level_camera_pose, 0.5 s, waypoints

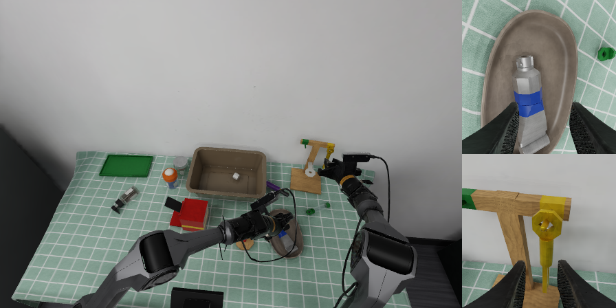R 373 701 564, -5 39 92, 100 3 4, 27. L 172 797 356, 46 82 33, 79 -55 26, 40. Camera 872, 1 76 65, 100 -1 0
R593675391495539592600503504027 L543699339546582533579445526040

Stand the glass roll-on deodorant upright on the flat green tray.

R562668369499549587597481513058 L513683361542579544591462481058
